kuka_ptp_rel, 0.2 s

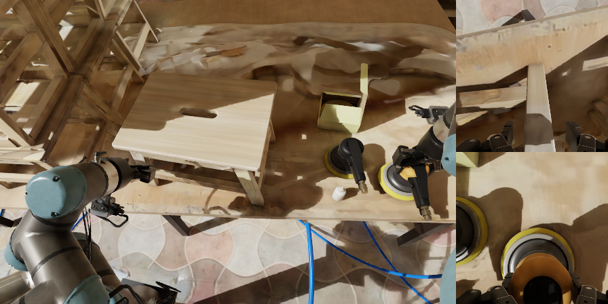R joints 70 -81 118 -127 -90 -203, 497 -345 80, 0 0 -100, 5 -100 0, 67. L joints 57 -141 155 -131 -64 -23, 346 377 171, 59 13 -80, 1 99 17, 65. Camera 77 -3 761, 50 21 -84, 22 -97 -11

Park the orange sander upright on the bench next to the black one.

R: PTP_REL {A1 -0.04, A2 0.24, A3 0.18, A4 -0.40, A5 0.00, A6 -0.04}
R: GRIP(26.8)
L: GRIP(65.6)
